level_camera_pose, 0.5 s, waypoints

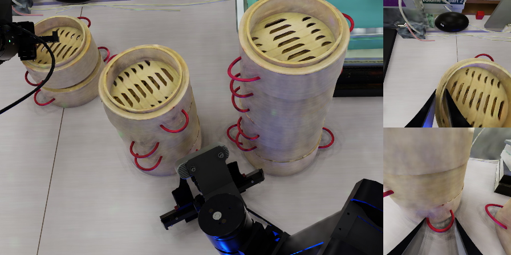R -60 702 338, -40 29 87, 91 -1 42, 41. L -357 623 556, 0 79 62, 100 -1 0, 15. Camera 725, -8 86 51, 100 9 0
R485675334460529587591499542041 L411656389500579562600499500015

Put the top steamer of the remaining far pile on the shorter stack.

R485675334460529587591499542031 L411652389500578563600499500000
